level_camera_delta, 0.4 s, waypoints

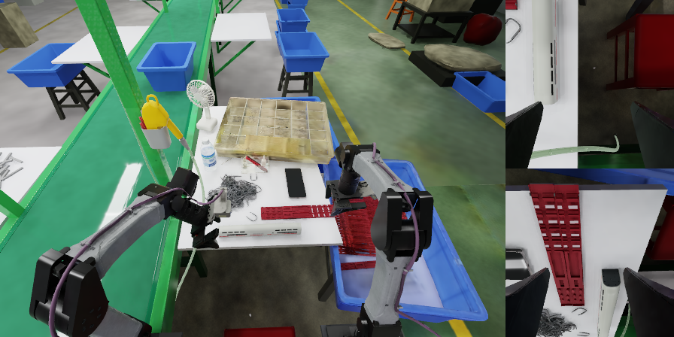R 280 715 492, 8 100 -1, 3 -1 -100, 74. L -116 673 363, 72 70 1, 4 -2 -100, 86. Camera 816, -1 73 69, 100 1 0

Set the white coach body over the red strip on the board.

done
